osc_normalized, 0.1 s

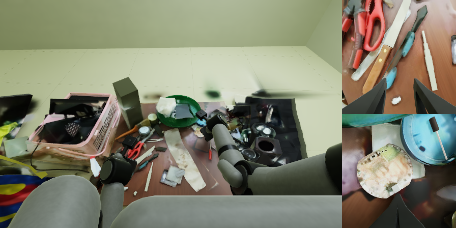R 594 -126 17, 38 10 -92, 54 -83 14, 0. L 374 223 96, 40 -16 -90, -37 -93 0, 33. Base. Camera 64 58 725, 69 0 -72, 0 -100 0

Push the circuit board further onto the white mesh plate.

[0.000, 0.003, -0.005, 0.000, 0.000, 0.000, 1.00, 0.000, 0.000, 0.000, 0.000, 0.000, 0.000, 0.23, 0.000, 0.000, 0.000]
